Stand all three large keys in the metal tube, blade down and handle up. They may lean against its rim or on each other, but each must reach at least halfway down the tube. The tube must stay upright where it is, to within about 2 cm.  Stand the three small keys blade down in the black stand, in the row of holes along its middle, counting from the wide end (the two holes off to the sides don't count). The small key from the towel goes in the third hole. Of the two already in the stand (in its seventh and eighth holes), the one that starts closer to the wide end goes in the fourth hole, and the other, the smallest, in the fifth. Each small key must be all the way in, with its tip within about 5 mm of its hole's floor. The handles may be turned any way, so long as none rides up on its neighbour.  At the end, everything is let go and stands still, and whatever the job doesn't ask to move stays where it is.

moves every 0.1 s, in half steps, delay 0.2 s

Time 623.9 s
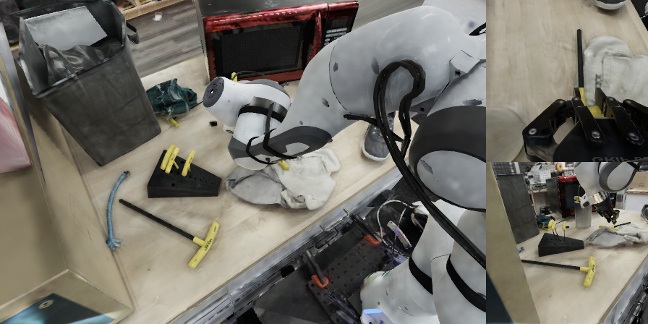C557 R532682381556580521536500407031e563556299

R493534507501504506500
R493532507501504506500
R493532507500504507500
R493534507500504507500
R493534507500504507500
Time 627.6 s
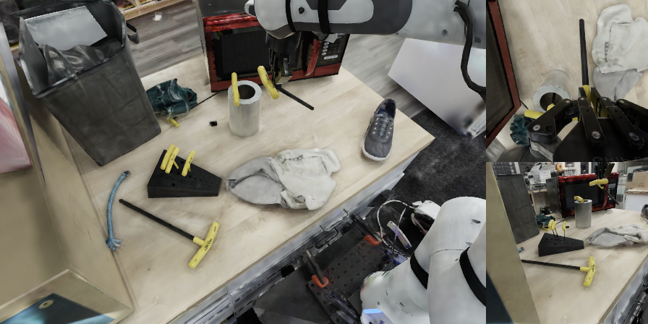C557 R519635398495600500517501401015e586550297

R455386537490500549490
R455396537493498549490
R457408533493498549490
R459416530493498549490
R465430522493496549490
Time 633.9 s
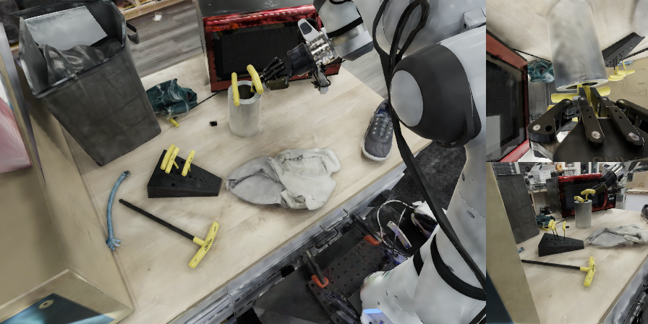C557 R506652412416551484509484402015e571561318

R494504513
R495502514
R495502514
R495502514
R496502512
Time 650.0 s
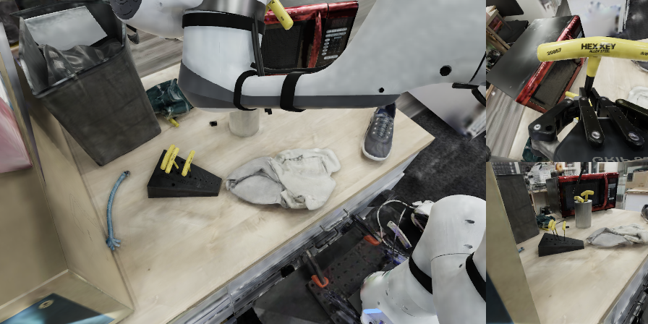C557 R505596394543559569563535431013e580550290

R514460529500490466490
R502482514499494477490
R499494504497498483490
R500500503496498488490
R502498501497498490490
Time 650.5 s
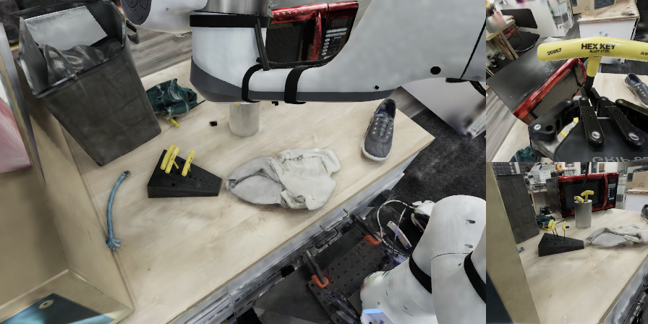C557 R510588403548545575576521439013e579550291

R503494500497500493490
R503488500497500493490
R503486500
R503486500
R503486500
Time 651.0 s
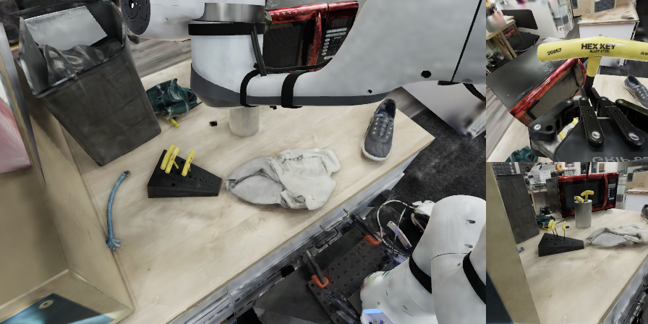C557 R510590404549544575577518439013e578550291

R501486498
R500486497
R497488498
R497492498
hold
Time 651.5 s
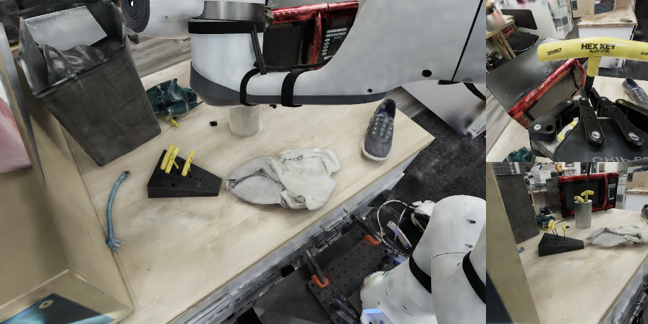C557 R511589404550543575578516439013e578550291

hold
R499504502
R499504502
R497512500
R496518502
R494524501
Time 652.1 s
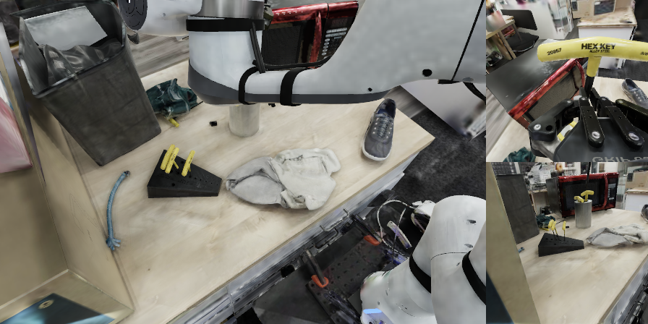C557 R510588404550543575578516439013e578550291

R496528502
R496532502
R496534502
R494536501501500506490
R496538499503498507490
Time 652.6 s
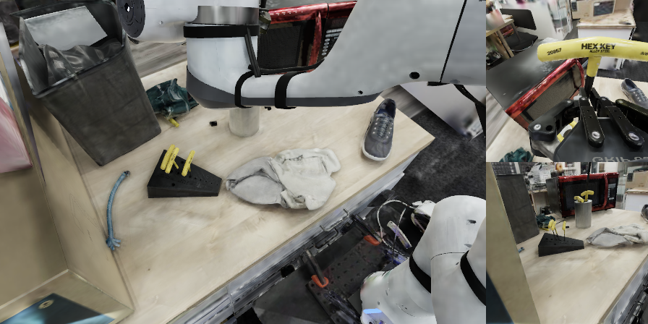C557 R510591404551542575578514439013e576551291

R496540499501498508490
R496540499501498508490
R497540500501498508490
R496542502501498508490
R496542502501498508490
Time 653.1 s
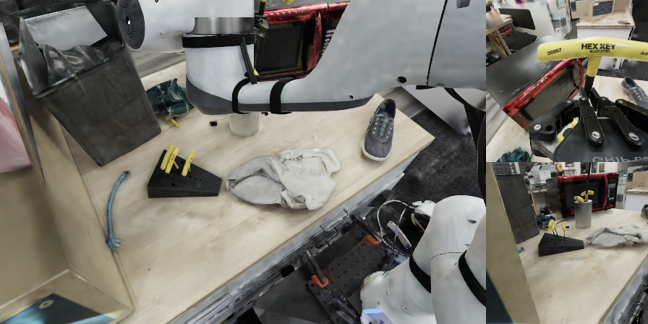C557 R509595404552542574578513438013e575551292

R496542502501498508490
R496542499501498508490
R496542499501498508490
R496542499501496508490
R497542500501496508490
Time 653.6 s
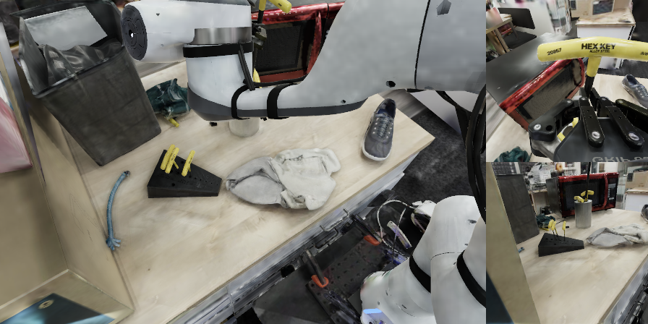C557 R508600405553542574577513438013e573552293

R497540500501498508490
R497540500501498508490
R494550501501498508490
R493560500501498508490
R492576501501498506490
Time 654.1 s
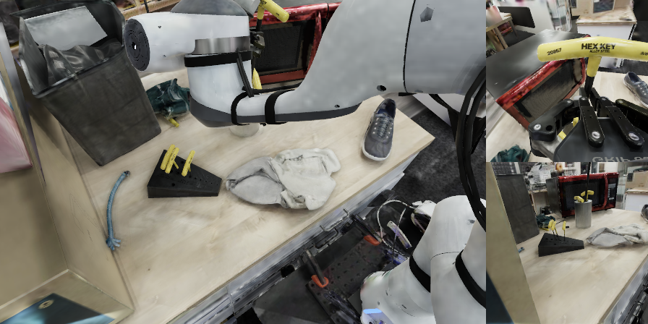C557 R508605405552542574578513438013e572552293

R490588500501498506490
R489596502501498506490
R487598501501498508490
R489596502501498508490
R490590500501498508490
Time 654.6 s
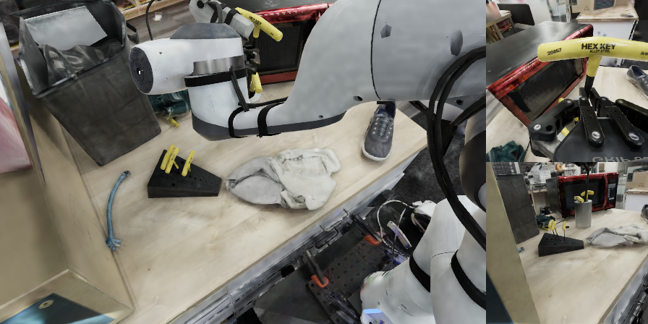C557 R506618406552542574578512438013e567554295

R493566500503498507490
R496558499503498507490
R496550499503498507490
R496548499501498508490
R498544499501498508490
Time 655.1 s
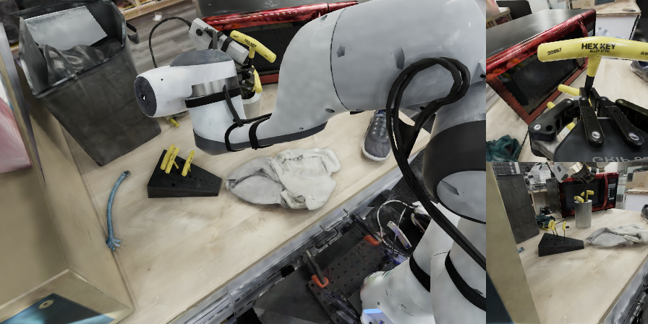C557 R503631406552542574578512438013e562556297

R500534497501498508490
R501530498503498507490
R501526496503498507490
R500528497503498507490
R500528497503498507490
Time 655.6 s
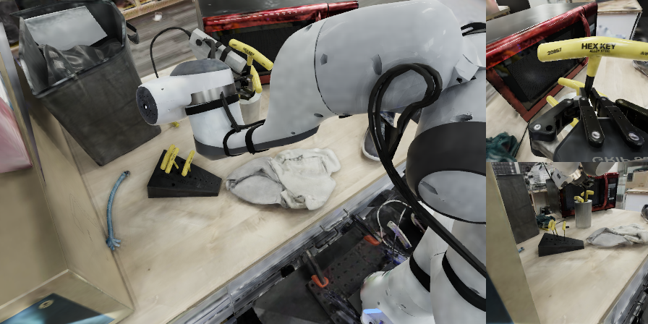C557 R503637407552542574578512438013e559558298

R500528497501498508490
R500524497501498508490
R502518497501498508490
R502514497503498507490
R502510497503498507490
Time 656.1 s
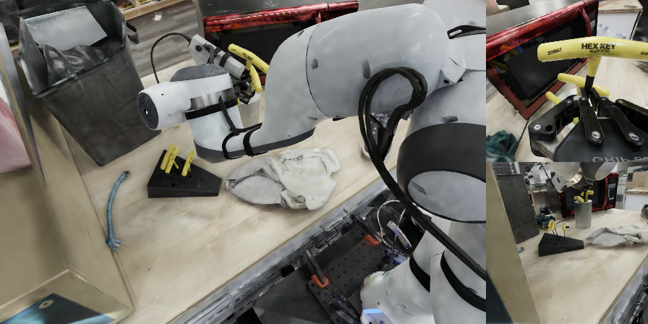C557 R502640407552542574578512438013e558559299

R502510497503498507490
R502508497501498508490
R502508497501498508490
R505506496503498507490
R508504496
R508498496
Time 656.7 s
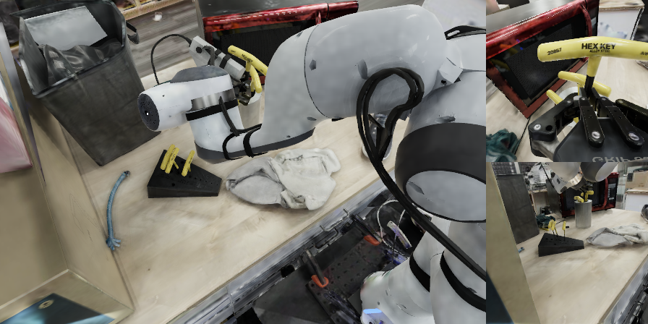C557 R501641407551543574578513439013e557559299

R507496497
R504494498
R501494498
hold
hold
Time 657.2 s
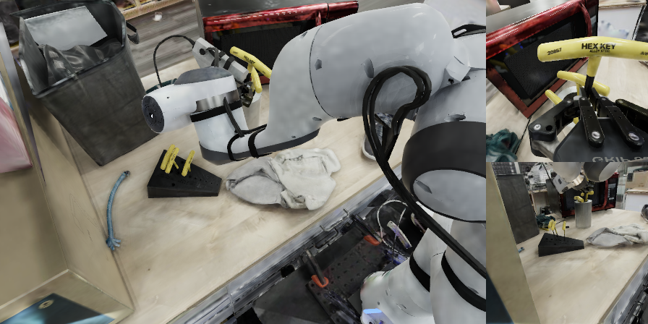C557 R502642407550543575578515439013e559558299

hold
hold
R498502499500500497518
R497500500500500497518
R499500502500500497518
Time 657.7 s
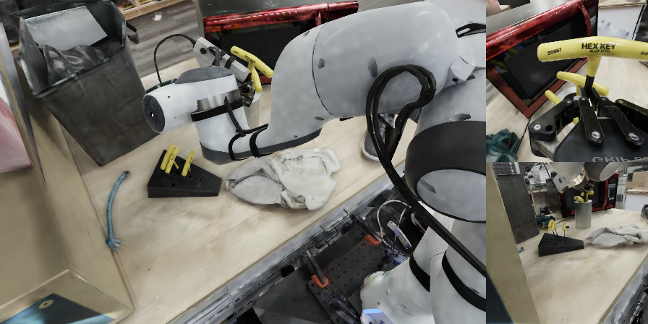C557 R503641406550543575578515439013e559558299

R500502500498502499510
R490494486
R481488472
R467476450
R460466435
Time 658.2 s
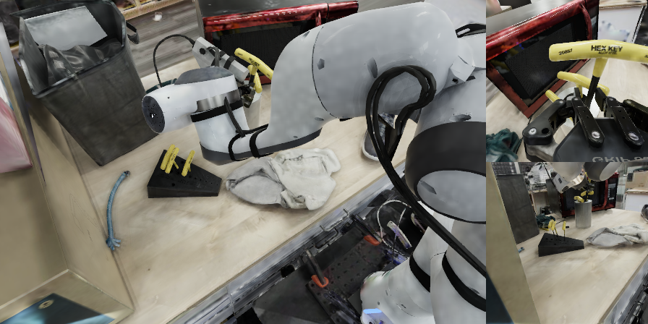C557 R502641406550543575578515440031e559558298

R463466435
R466472437496504499540
R475480446496504499540
R479486453496504499540
R484488460494506498540
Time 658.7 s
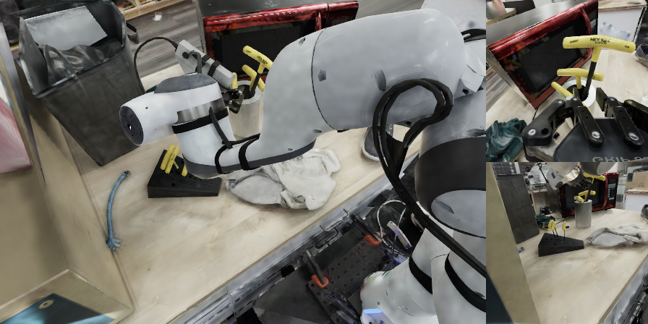C557 R494636397548542577579517441038e559557295

R487490466494506498537
R491494474494506498529
R492496477494504498520
R494498477495504497511
R493496475495506497500
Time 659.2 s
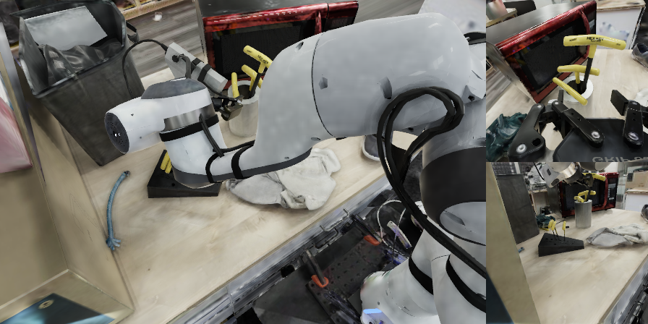C557 R491633391548542577579517441082e558557294

R491496474494506498500
R491496474494506498500
R494498481494504498500
R496502485495504497500
R501502488495506497500
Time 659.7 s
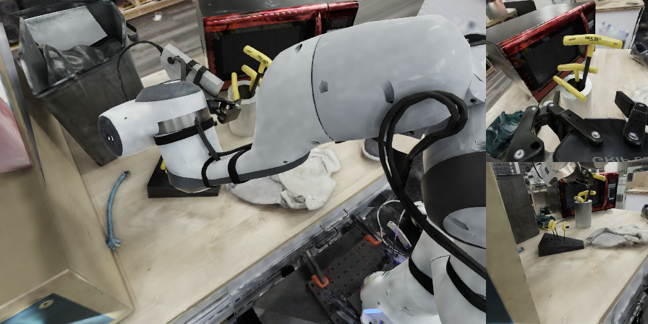C557 R489632388548542577579517441088e558557293

R501502488495506497500
R500504490494506498500
R500504490494504498500
R497504493
R498504499
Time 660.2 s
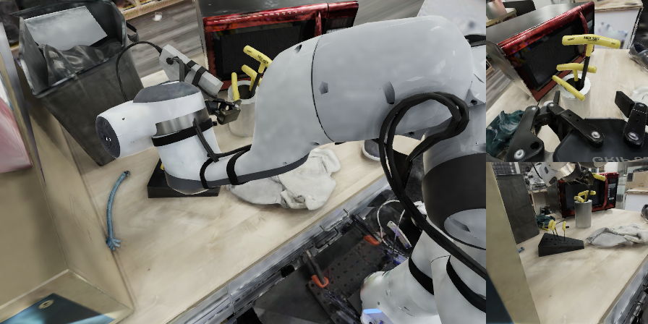C557 R489632387549543576579516440088e558557293

R499504502
R499504504
R501502506
hold
hold
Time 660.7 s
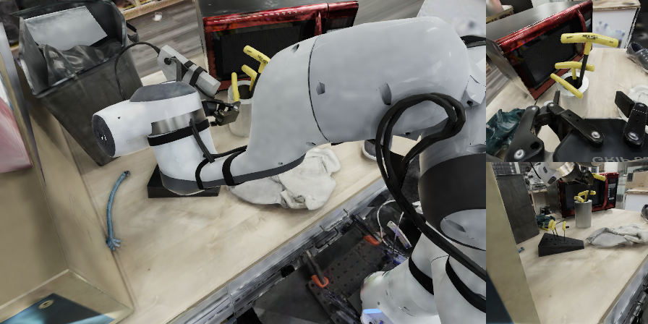C557 R489633387550543575578514439088e557558293

hold
hold
hold
hold
hold
